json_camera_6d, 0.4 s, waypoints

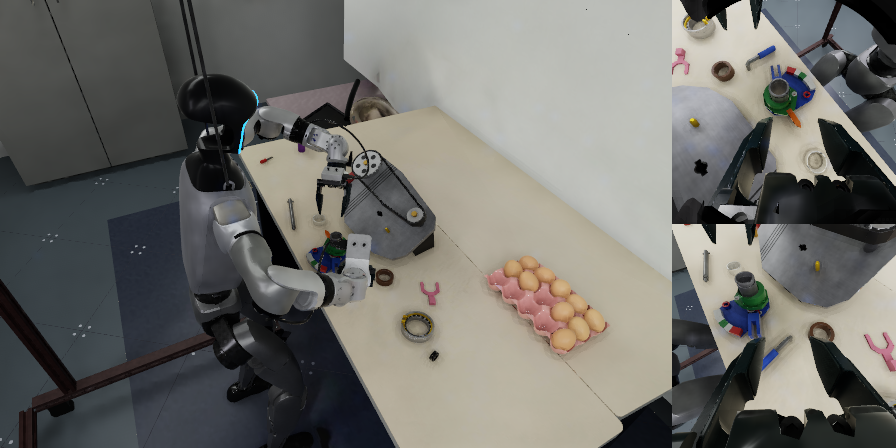R 49 101 1056, 9 -12 99, 99 9 -8, 47. L -12 -32 1182, -12 99 -1, -99 -12 12, 52. Camera 863, 0 -74 -67
{"right": {"position": [0.049, 0.101, 1.056], "rotation": [0.079, -0.989, -0.129, 0.992, 0.090, -0.083], "gripper": 0.047}, "left": {"position": [-0.012, -0.032, 1.182], "rotation": [-0.123, -0.021, -0.992, -0.985, -0.115, 0.125], "gripper": 0.052}}

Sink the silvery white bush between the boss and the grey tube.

{"right": {"position": [0.049, 0.101, 1.056], "rotation": [0.080, -0.989, -0.127, 0.992, 0.091, -0.084], "gripper": 0.048}, "left": {"position": [-0.044, -0.043, 1.254], "rotation": [0.100, 0.007, -0.995, -0.993, 0.071, -0.099], "gripper": 0.052}}
